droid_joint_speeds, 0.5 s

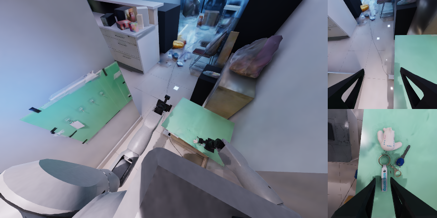R joints -15 -40 53 84 27 -24 52, 444 -190 38, 8 18 -98, 99 6 9, 35. L joints -5 9 -1 -97 0 41 -1, 602 287 215, 78 9 -62, -2 -99 -16, 89. Torso joints -248. Base. Head 25 57. Camera 129 79 933, 49 23 -84, 43 -90 0

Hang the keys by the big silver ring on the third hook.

[0.00, 0.04, 0.01, -0.08, 0.01, 0.04, -0.04, 0.62, 0.00, 0.00, 0.00, 0.00, 0.00, 0.00, 0.00, 0.01, 0.000, 0.000, 0.000, 0.000, 0.00, 0.00]
